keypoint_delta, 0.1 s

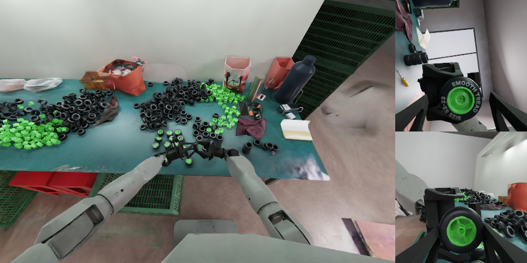R -2 696 356, -95 -28 13, 15 -7 99, 50. L -23 697 355, 93 -22 29, -19 -97 -14, 75. Base. Head 0 56. Camera 867, 0 83 55, 100 0 0

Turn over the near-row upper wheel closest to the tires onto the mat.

R500500500506497541494503459 L507498503500496498502505500 B500500500
